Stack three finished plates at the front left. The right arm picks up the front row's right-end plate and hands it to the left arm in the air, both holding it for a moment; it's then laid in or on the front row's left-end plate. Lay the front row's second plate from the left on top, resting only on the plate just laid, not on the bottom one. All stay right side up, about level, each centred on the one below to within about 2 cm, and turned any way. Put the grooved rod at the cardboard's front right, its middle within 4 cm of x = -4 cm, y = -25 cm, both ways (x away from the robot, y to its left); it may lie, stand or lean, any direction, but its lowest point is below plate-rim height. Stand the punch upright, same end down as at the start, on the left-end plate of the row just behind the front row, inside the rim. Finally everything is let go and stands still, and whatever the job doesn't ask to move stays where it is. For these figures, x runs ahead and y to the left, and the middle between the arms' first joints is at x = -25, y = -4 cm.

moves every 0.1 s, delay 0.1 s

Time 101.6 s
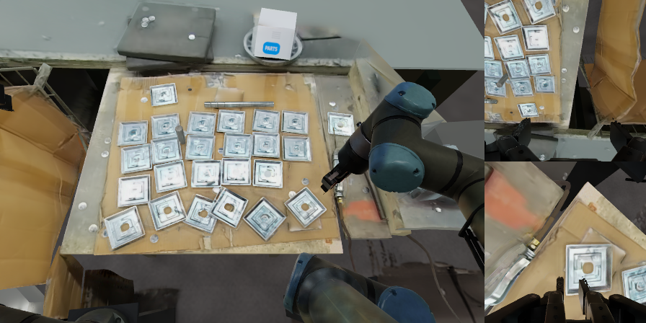C563 R565668316482597486422477442019 L402589318495590544400499490088

hold
R499505500
R498511499
R496523497
R495531495
R494535494
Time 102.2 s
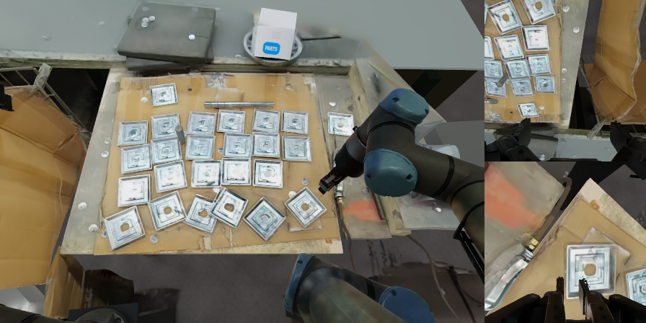C563 R564673315482597487422478442019 L402589318495590544400499490088

R494533495
R495525497
R497518497
R498509499
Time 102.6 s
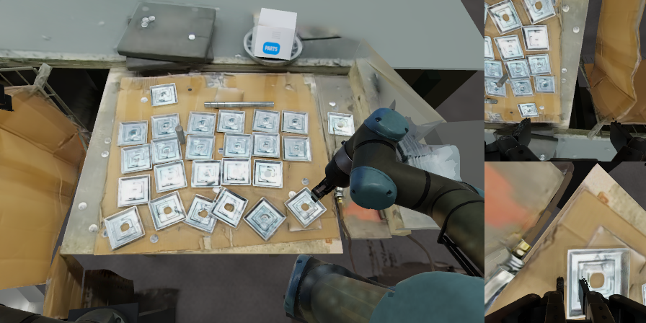C563 R562684314482597487422478442019 L402589318495590544400499490088

R499505499
R500500500500500501481
R501499500500500501481
R500499500500500500482
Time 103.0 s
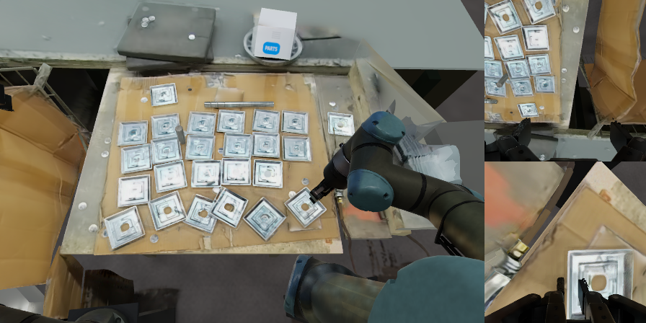C563 R561685313482597487422477442011 L402589318495590544400499490088

hold
hold
hold
hold
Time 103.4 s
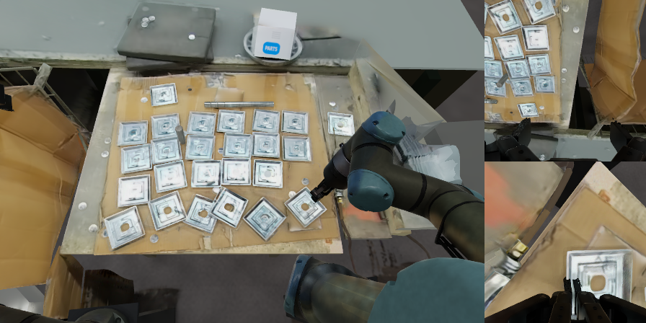C563 R561685313482597486422477442004 L402589318495590544400499490088

R500496500 L504503499500500499460
R500492500 L507507498499500498460
R500481500 L522522495497499494460
R499472500 L534534493495498490460
